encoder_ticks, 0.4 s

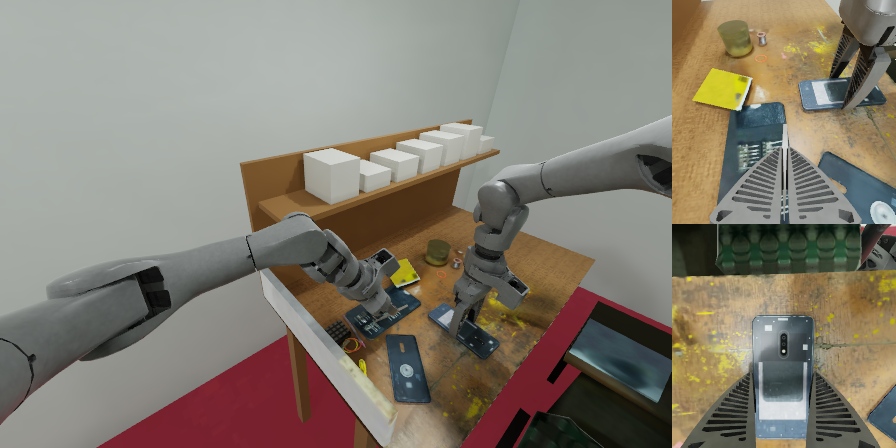R joints 58 -33 -143 -73 -82 54 -20, 540 -311 20, 0 0 -100, -59 81 1, 75. L joints -10 29 73 -97 -68 57 7, 565 -125 53, 33 -52 -79, -86 -51 -3, 4. Base. Camera 46 27 618, 87 0 -50, 0 -100 0
2708,1668,421,1223,1116,2665,1819,75,1934,2373,2875,945,1272,2693,2128,4,0,0,2048

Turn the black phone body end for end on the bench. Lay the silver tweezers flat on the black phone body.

2703,1669,421,1224,1116,2662,1824,41,1934,2373,2875,945,1272,2693,2128,0,0,0,2048
